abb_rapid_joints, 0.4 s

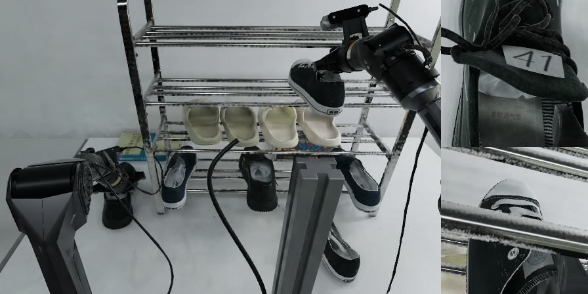R joints 26 92 -118 -32 58 16, 442 -198 464, 93 -7 -37, 3 -97 24, 17. L joints 13 99 -59 -24 21 12, 426 352 82, 57 -1 -82, 24 -95 18, 18. Camera -242 69 678, 83 0 -56, 1 -100 0
T_ROB_R: MoveAbsJ [25.5,92.0,-117.8,-32.2,58.1,16.4], vmax, fine, tool0;
T_ROB_R: g_MoveTo 17.1;
T_ROB_L: MoveAbsJ [12.7,99.4,-59.0,-24.5,20.7,12.4], vmax, fine, tool0;
T_ROB_L: g_MoveTo 17.6;

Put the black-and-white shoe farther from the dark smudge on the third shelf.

T_ROB_R: MoveAbsJ [26.8,93.9,-123.0,-31.1,64.3,14.0], vmax, fine, tool0;
T_ROB_R: g_MoveTo 17.6;
T_ROB_L: MoveAbsJ [13.6,93.6,-60.2,-20.4,28.9,7.9], vmax, fine, tool0;
T_ROB_L: g_MoveTo 18.0;
